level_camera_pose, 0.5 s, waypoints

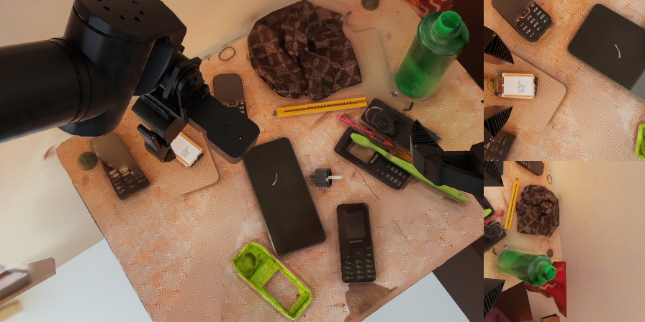R 235 626 272, -26 57 78, 94 -3 34, 94. L -87 803 304, 0 100 0, -63 0 -77, 49. Camera 850, 0 95 32, 100 0 0
R559657318474557578594497534094 L478701326500600500437500423049

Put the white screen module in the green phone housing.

L478709325500600500437500423047
